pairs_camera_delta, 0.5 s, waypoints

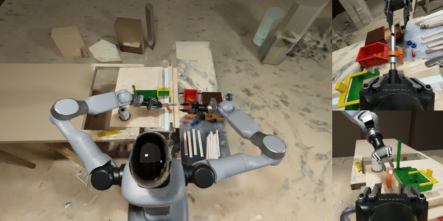R 99 -22 1211, -91 -4 40, 25 -84 49, 41. L -30 -35 1270, 77 14 62, -5 99 -15, 20. Camera 1215, 2 -51 -86

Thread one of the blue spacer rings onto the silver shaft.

R: position x=+110 y=+56 z=+69 rotation rx=-5.4 ry=+24.1 rz=-21.8 grip=+1 | L: position x=+0 y=+0 z=+0 rotation rx=-0.1 ry=+0.1 rz=+0.0 grip=-20
